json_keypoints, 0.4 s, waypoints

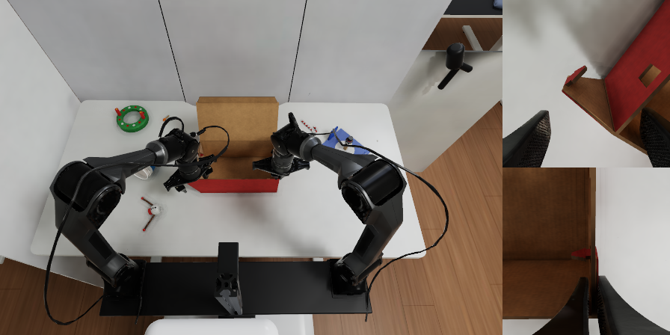R 281 -124 97, 4 0 -100, 0 -100 0, 5. L 260 136 95, 2 2 -100, 59 -81 -1, 66. Camera -143 -25 933, 48 -2 -88, -1 -100 1
{"right": {"points": [275.9, -123.7, 216.8, 281.3, -111.2, 97.0, 281.3, -136.0, 96.9]}, "left": {"points": [257.2, 132.8, 215.3, 284.6, 100.9, 95.0, 234.5, 170.2, 95.6]}}

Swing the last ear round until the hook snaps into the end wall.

{"right": {"points": [275.0, -122.1, 216.8, 281.1, -112.7, 96.9, 281.0, -132.7, 97.0]}, "left": {"points": [270.6, 128.1, 212.7, 287.7, 105.4, 92.8, 264.9, 156.0, 92.9]}}
